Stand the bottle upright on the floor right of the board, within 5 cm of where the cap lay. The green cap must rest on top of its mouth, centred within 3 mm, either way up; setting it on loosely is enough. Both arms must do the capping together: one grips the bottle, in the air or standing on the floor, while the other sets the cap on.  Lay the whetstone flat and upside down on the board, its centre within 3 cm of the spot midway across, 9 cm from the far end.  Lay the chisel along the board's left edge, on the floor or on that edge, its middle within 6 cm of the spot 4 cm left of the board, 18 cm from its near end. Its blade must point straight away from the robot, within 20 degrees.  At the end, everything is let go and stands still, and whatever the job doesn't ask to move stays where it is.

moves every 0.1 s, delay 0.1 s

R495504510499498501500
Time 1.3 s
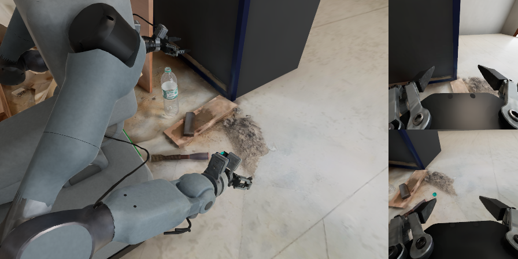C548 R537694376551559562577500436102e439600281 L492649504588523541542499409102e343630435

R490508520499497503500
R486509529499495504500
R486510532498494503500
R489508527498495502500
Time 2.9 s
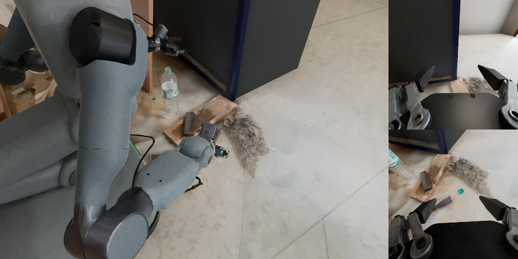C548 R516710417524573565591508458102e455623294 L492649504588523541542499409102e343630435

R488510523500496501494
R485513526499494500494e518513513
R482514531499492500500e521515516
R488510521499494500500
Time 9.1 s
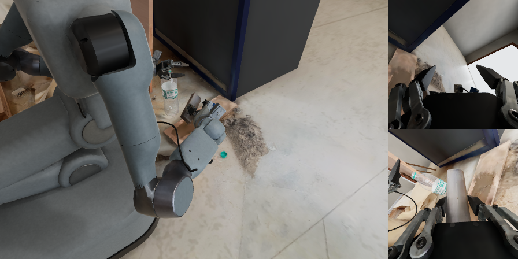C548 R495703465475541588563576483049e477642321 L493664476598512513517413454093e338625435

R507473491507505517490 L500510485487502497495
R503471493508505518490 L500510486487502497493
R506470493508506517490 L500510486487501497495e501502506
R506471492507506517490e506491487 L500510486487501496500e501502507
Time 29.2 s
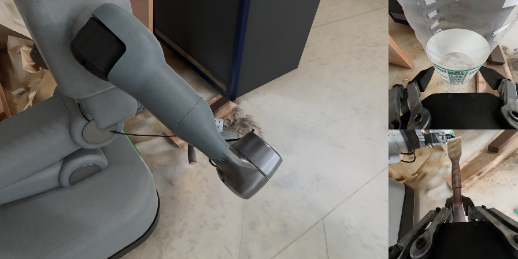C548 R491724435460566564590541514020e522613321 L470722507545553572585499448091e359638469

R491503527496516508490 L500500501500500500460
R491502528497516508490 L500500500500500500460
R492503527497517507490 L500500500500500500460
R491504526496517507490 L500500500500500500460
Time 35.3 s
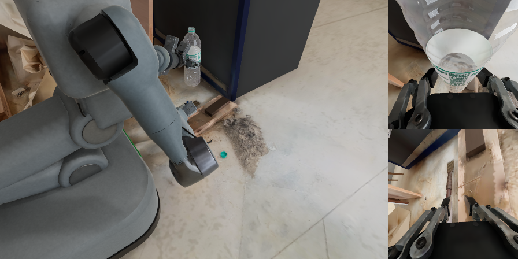C548 R484733477506569573563554444032e496642343 L498676512544553572585500448077e375646462

R520491468501499489500
R510496478500499494500
R512496478501499494500
R519494473502498490500
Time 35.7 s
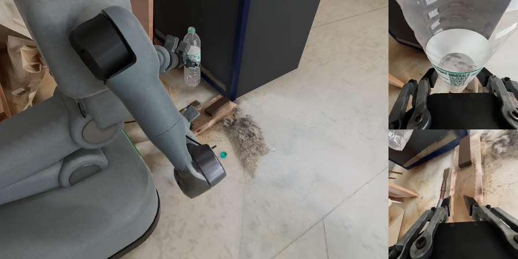C548 R491729469513565575570548447032e499638333 L498676512544553572585500448077e375646462

R523497465501499488500
R512499478500499493500e497494481
R512502478500499494500e495495482
R520501474502499491500
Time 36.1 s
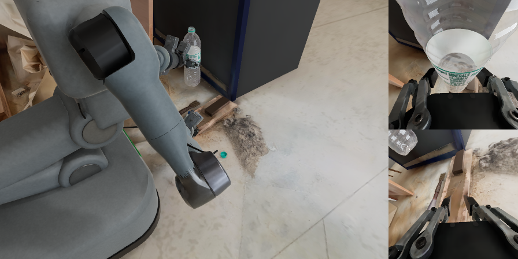C548 R497726460519561577577540450032e501634325 L498676512544553572585500448077e375646462

R528505465501499488500
R526510466501499488510
R524513467501499489510
R524516466501499489507
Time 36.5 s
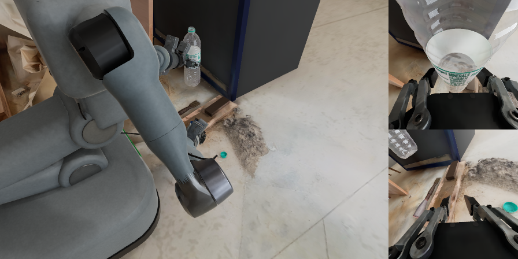C548 R507727449527553580583528453040e501631319 L498676512544553572585500448077e375646462

R517513476500499493500
R517515476499499493507
R521514474501499490507e491501493
R526519466500499488505e488502492
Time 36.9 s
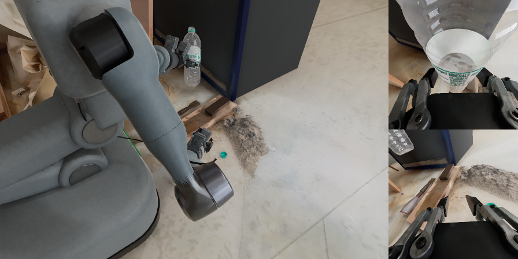C548 R514730442531546583588519456047e500630317 L498676512544553572585500448077e375646462

R519517473499500492500
R518513479500501494505
R516510482501500493505
R516512479500500493500
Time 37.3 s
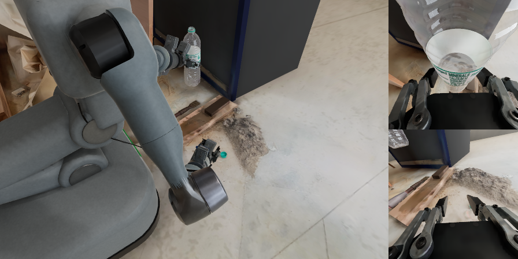C548 R521734434536541584590510457052e497631316 L498676512544553572585500448077e375646462

R514511482499500494500
R509508488499500497500e488505497
R508507490500500497500e485505496
R508507489
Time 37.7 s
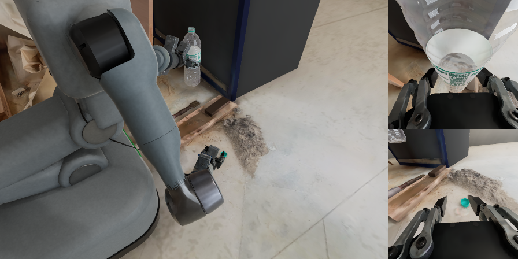C548 R525736430537538585591505458052e495632316 L498676512544553572585500448077e375646462

R508507488499501497500
R508505490
R506506491500500498500
R507505491500500497500e488505499
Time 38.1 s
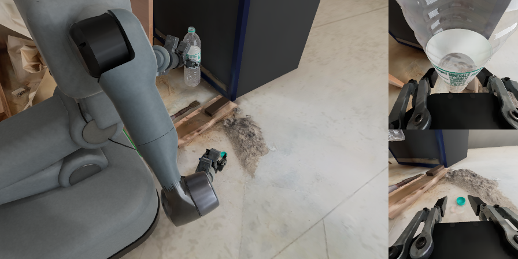C548 R527737427538536585591503458052e492633316 L498676512544553572585500448077e375646462

R507506491e486505498
R506505492
R504504494
R502503496
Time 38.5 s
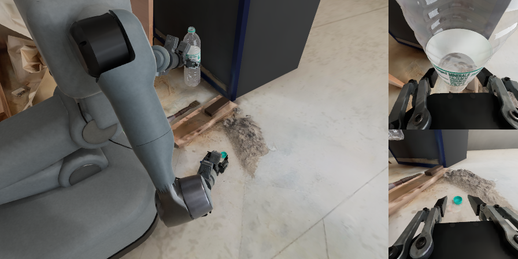C548 R528738426539536585591501458052e490634315 L498676512544553572585500448077e375646462

R501503496
R501503496
R501503497
R501503497
R501502497
R502502496
R502502496
R502502496
R502502496
R502502496
R501502496
R501502497
R501502498
R501501499
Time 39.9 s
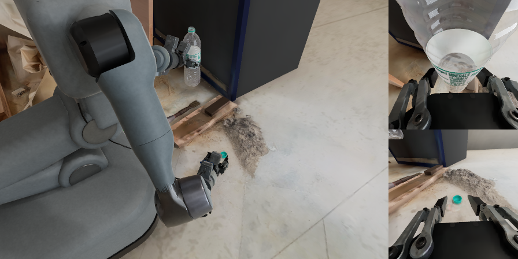C548 R528739425539536585591501458052e490634315 L498676512544553572585500448077e375646462

hold
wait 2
R503505504
R505510509
R506513513
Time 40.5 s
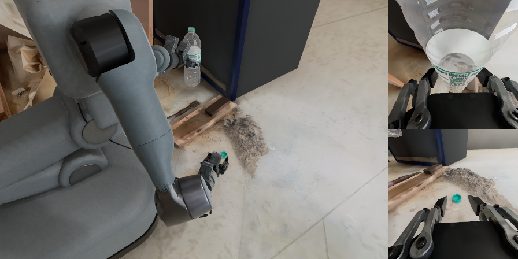C548 R529741427539536585591501458052e489636318 L498676512544553572585500448077e375646462

R507515513e489515521
R508516511e487515521
R508517509
R506514505
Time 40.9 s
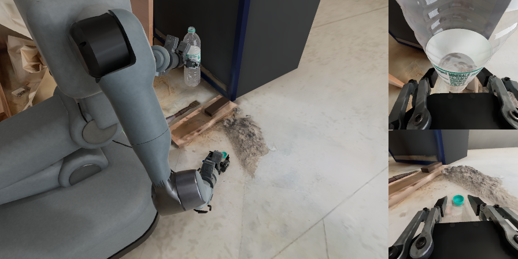C548 R531747432539536585591501458052e486641325 L498676512544553572585500448077e375646461

R505510505
R503505502500500499460 Le501501495
R501502501500500500460e495503503 Le501501495
R500500500500500500460e495502500
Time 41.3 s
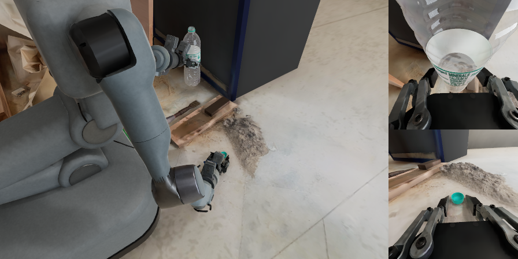C548 R532749433539536585591500458028e485643329 L498676512544553573585500448077e374646461

R500500500500501500473 L500501498
R499500501500500500473 L501501498
R499500501500500500473
R499500501
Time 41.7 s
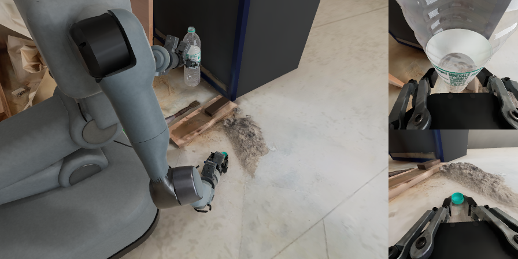C548 R533749433539536584591500458028e485642328 L498676512544553572585499448077e375647460

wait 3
R499492501500499499490
R499484501
R502478500500497495490
R501475501500495492490
R502474500500493489490e499493484
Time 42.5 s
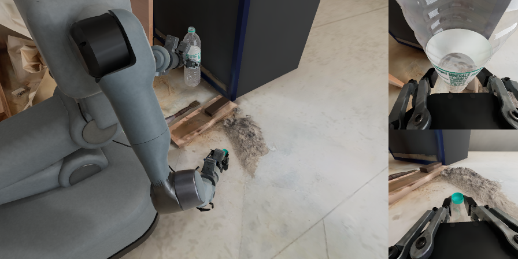C548 R533741433539534586592493461028e486640323 L498676512544553572585500448077e375647460

R503474499499492486490e499493485
R508475498499493484490
R509476498499491483490
R507477500499490483490
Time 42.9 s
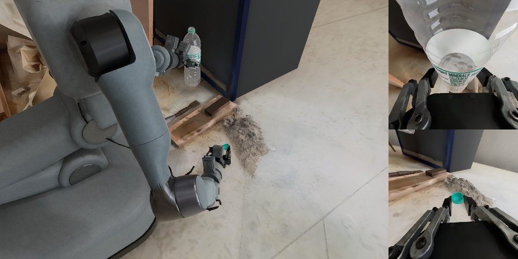C548 R534733433535528589593475472028e487637319 L498676512544553572585500448077e375647460

R507478499499491482490
R506477499499491482490
R506478499499490483490
R508478499499490483490 L504502495500501500490
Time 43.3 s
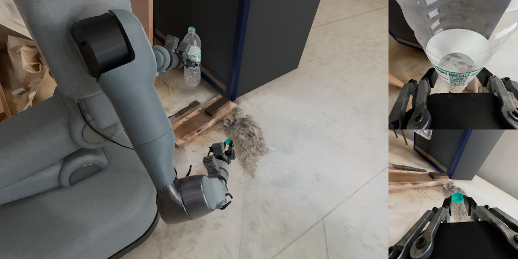C548 R537723433527521594585448487028e492633316 L498676512544553572585500448077e375647460

R508478499499491482490 L509503490500503500490
R507477499499491482490 L513505484499505499490
R507478499499491483490 L514505483499505499490
R507477500499492482490 L517506479499506499490
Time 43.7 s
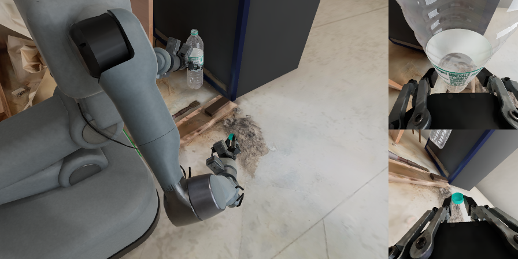C548 R539714433519516597570428498028e496630313 L502678506549553569582499443077e376647460

R506476500500492482490 L520506477500507499490
R505475501501492482490 L521507475500508499490
R507475501502493481490 L522508473499508499490
R506474501502494481490 L523508472499508499490
